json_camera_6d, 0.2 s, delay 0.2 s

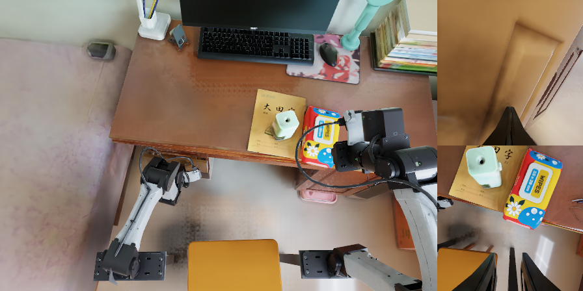R 308 16 714, -7 -7 99, 99 -14 6, 26. L -173 109 1355, 9 -43 90, 26 88 40, 0. Camera 921, 0 -35 -94
{"right": {"position": [0.308, 0.016, 0.714], "rotation": [-0.131, -0.988, -0.082, 0.989, -0.136, 0.061], "gripper": 0.026}, "left": {"position": [-0.173, 0.109, 1.355], "rotation": [0.962, -0.195, -0.192, 0.258, 0.882, 0.395], "gripper": 0.000}}

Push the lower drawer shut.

{"right": {"position": [0.308, 0.015, 0.714], "rotation": [-0.132, -0.988, -0.084, 0.989, -0.137, 0.061], "gripper": 0.025}, "left": {"position": [-0.173, 0.082, 1.349], "rotation": [0.961, -0.188, -0.204, 0.262, 0.857, 0.445], "gripper": 0.000}}
